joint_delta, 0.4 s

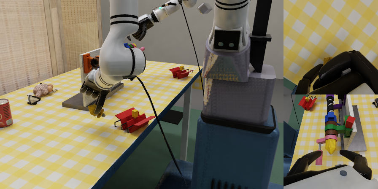R joints 44 -48 24 -113 158 -28 172, 435 -189 223, -7 71 -70, 100 2 -9, 38, tips -7 70 134, -6 129 141, -14 89 85, -32 88 81, -51 93 79. L joints -56 -76 40 -85 79 78 29, 357 284 69, 12 9 -99, 56 -83 -1, 25, tips 14 72 133, 16 120 140, 20 86 84, 37 87 77, 55 94 72. Camera -49 878 391, 36 -86 -35, -92 -39 0

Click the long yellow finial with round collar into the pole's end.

R500500500500500500500505t500500500i500499500m500500500l500500500 L514507473468472522496475l500500500
